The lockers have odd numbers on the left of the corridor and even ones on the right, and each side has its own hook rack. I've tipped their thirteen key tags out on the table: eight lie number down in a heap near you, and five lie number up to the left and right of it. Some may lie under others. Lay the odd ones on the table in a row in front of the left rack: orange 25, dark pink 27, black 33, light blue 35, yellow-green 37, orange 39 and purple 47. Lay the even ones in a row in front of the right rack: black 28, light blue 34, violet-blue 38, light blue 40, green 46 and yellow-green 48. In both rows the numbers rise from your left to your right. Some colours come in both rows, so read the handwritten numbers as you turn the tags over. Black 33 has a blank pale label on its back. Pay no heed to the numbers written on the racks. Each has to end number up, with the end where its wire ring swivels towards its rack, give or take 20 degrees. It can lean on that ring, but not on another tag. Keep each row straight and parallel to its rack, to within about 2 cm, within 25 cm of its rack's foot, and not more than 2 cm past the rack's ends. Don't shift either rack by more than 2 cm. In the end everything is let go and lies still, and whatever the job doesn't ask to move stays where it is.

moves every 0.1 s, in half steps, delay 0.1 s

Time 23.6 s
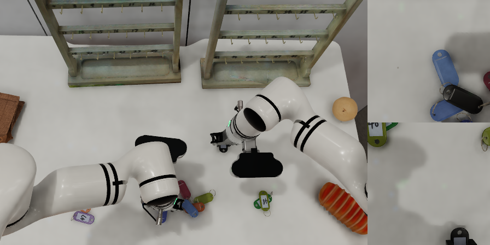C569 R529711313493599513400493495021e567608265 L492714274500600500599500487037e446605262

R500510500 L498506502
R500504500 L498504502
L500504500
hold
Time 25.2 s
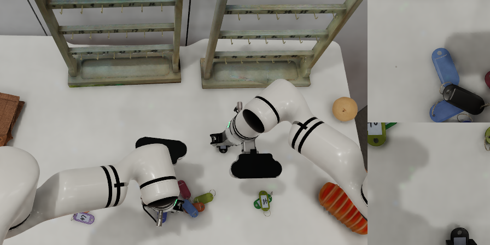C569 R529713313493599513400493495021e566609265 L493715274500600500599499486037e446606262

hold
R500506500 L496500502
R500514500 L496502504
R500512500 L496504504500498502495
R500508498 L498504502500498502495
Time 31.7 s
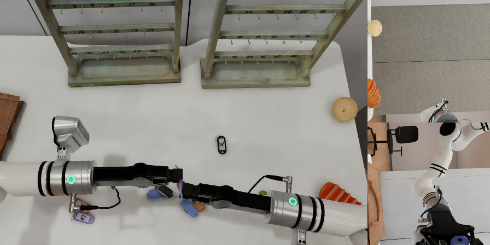C569 R500646272401495516505400501036e591633210 L501647278600500501500400500021e408625230

R492500499500498500495
R496502500500500500491
R496502498500500500491
R498500500500500500491
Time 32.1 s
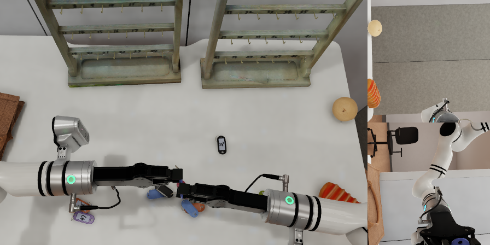C569 R499646272401495515506400501028e590633210 L501647278600500501500400500021e408625230

R498500500500500500491
R498500500500500500491
R498500500500500500493
R500500500500500500495
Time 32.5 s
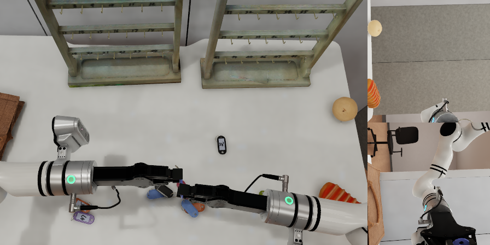C569 R499646272401495516505400500020e590633210 L501646278600500501500400500021e408625230

R500500500500500500495
R500500500500500500506 L500500498500500500516
L500500498500500500516
R520508502501502494500 L480500498500500500512
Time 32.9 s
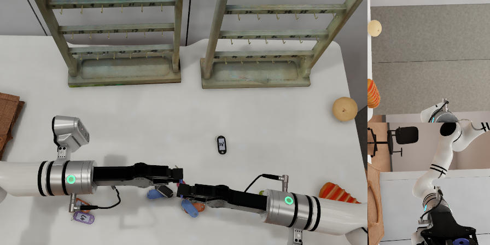C569 R499646272401495516505400500020e590633210 L501646278600500501500400500029e407625230

R540516504501502490500 L460500500
R554530518502504482500 L458500502
R557540528503506476500 L468498499
R559544532503506474500 L472498497500498502500
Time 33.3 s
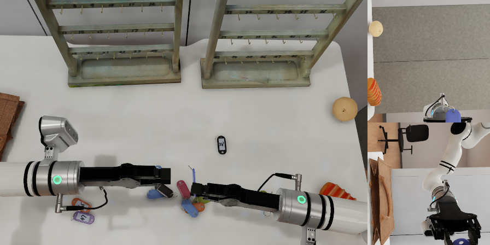C569 R506650274402503517497400499020e594631210 L495646278600500501500400500036e405624229

R542532522502504482500 L480498500
R537532526502504482500 L482496500
R541542532502504478500 L478496498
R550548539503506474500 L474496497500500502500
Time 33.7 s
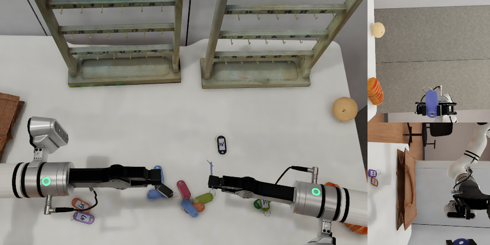C569 R514658279403517520483402498020e598627212 L491646277600501502501400500036e403623228

R534530526502504482500 L482498498
R533532528504504480500 L484496496
R539542534505504474500 L481494494
R542544537503504474500 L478494496500500502500
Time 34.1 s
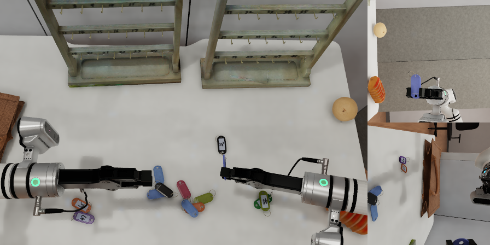C569 R521666285408530523468405497020e600624215 L487645276600502501502400500036e401622227

R540544536503502472500 L478492496
R542548539503504468500 L477490494
R535536532503504474500 L483492494498500502500
R533536530503502472500 L483492494
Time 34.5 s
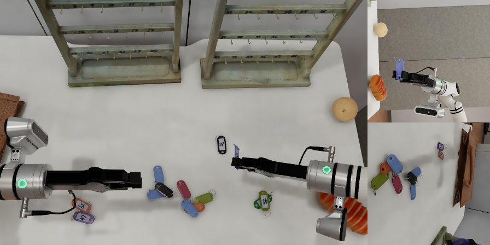C569 R529675292416548526450414497020e603620220 L483644275600503501503400500036e398620226

R538546536504502466500 L481492494500498502500
R527530529505500474500 L484494496
R525528527503500474500 L486494497
R533538532502500466500 L483492494500500502500
